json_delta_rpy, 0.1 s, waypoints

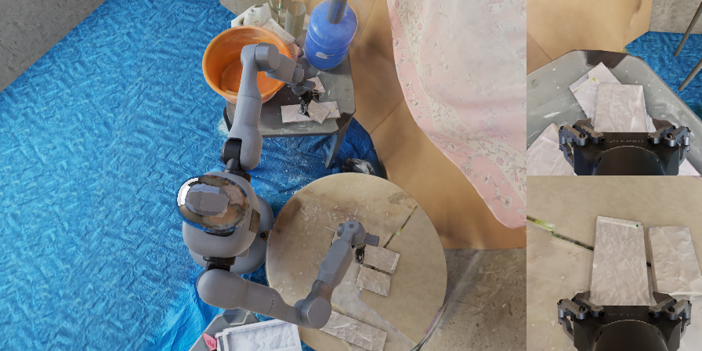R 613 -13 59, 47 -21 -86, -18 -97 14, 102. L 275 685 41, 50 -9 -86, -34 -93 -10, 102. Camera 133 -81 1532, -4 23 -97, 98 18 0

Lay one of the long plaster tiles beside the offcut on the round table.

{"right": {"position": {"x": 1.3, "y": -16.3, "z": 1.6}, "rotation": {"roll": -0.8, "pitch": -0.1, "yaw": -0.5}}, "left": {"position": {"x": -0.1, "y": 0.6, "z": 0.4}, "rotation": {"roll": -0.2, "pitch": -0.2, "yaw": 0.0}}}
